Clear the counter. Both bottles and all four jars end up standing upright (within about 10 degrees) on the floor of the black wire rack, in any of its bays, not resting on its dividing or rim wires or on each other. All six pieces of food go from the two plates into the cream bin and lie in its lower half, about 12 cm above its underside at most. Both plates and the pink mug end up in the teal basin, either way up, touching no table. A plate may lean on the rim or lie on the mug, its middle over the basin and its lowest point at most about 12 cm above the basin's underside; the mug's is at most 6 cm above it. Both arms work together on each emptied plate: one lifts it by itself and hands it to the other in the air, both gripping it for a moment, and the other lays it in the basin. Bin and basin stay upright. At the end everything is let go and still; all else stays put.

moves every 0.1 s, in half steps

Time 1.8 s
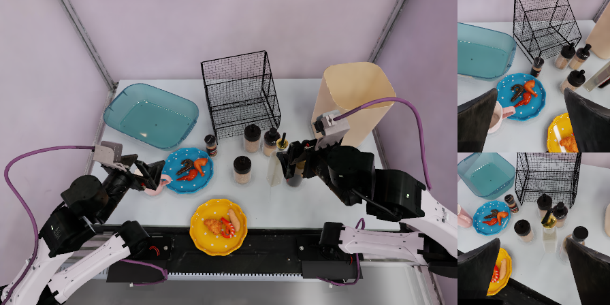C559 R535647344459527587591514539086 L441659346536511593592482466086

R494522510508506498471 L486504503494494506500
R490544519517512498471 L470506507486490512500
R487562530527520494479 L451508511478484519500
R490548535537526500500 L448504508472486524500
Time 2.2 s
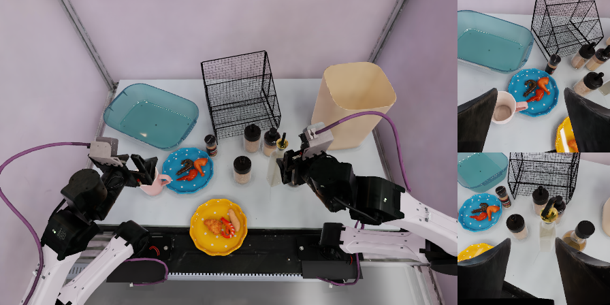C559 R532658345462529588592506538057 L434661349524517595596484479086

R494532540542532506500 L456504499471498525500
R498526538543534511500 L463510495466506526500
R507524530543534515500 L457512496465506524500
R514522525539530517500 L460510494466510521500
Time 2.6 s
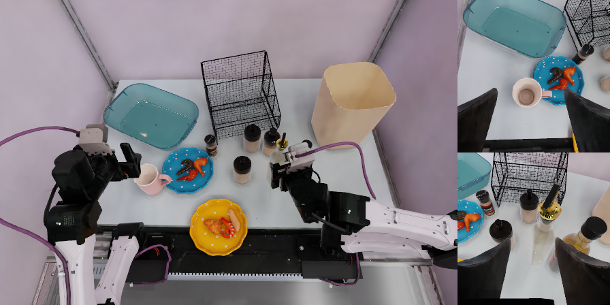C559 R530674350473514595596493528057 L421663351506539592600493497086

R516498516531524519500 L483504494478518514500
R522490511528518521500 L483502494483518511500
R524484507524514523500 L484498493487518509500
R525500504522510520500 L477490496490514510500
